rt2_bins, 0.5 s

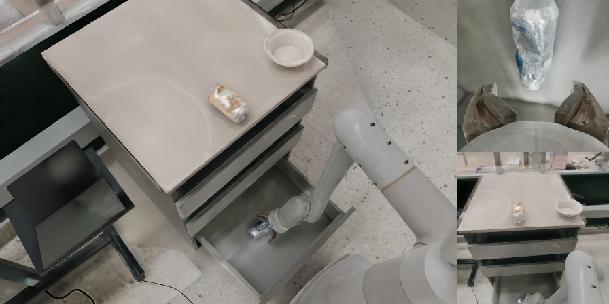R 409 41 140, 29 41 -86, -96 13 -26, 101. Camera 209 391 1598, 35 -29 -89, -64 -77 0

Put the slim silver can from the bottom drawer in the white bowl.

0 132 127 110 128 128 128 110
